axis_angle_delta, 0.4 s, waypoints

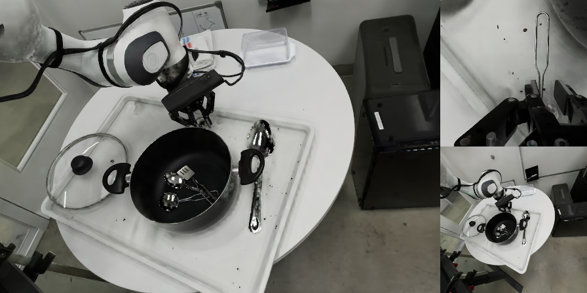R 675 -21 36, -10 -15 -98, -85 53 1, 24. Camera 358 -449 615, 38 48 -79, 48 -83 -27

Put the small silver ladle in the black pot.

position: 0.2 0.0 -1.6; rotation: 0.20 -0.12 0.97 1.3; gripper: 2.5
